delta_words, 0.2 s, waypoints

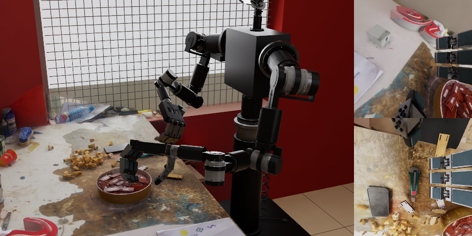R -41 808 1923, -45 87 21, 28 -9 96, 48, tips -112 -61 134, -112 -116 134, -89 -137 135, -65 -154 128. L -109 737 1347, -12 92 -38, -97 -18 -13, 58, tips -112 60 135, -120 128 137, -94 145 136, -70 163 128. Camera 887, 0 34 94, 100 0 0

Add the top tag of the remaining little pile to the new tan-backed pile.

R right 27 down 15 near 24 tipnear 2 ccw 13 tipright 1 close 1t500500500i501501500m501501500r500501500 L right 0 close 1t499501499i500500500m500500500
